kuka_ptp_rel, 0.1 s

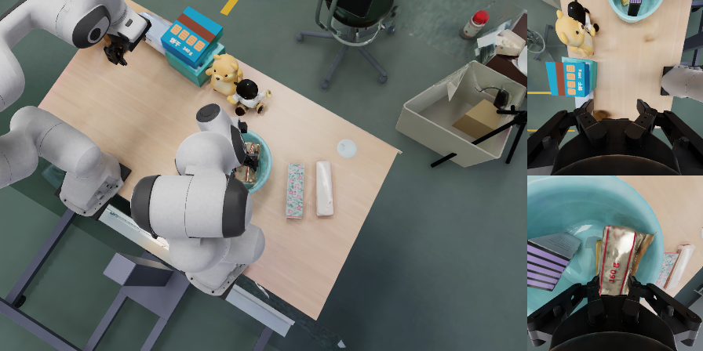R joints 17 -12 8 -172 -27 146 -25, 247 -176 75, -5 -33 -94, 50 -82 26, 49. L joints -1 -41 0 -153 0 113 46, 335 242 321, 2 -1 -100, -100 3 -2, 85. Camera -48 -416 1468, 21 12 -97, 51 -86 0

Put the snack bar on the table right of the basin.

R: PTP_REL {A1 0.91, A2 -2.92, A3 -0.52, A4 0.10, A5 0.99, A6 -2.60, A7 -0.94}
R: GRIP(46.6)
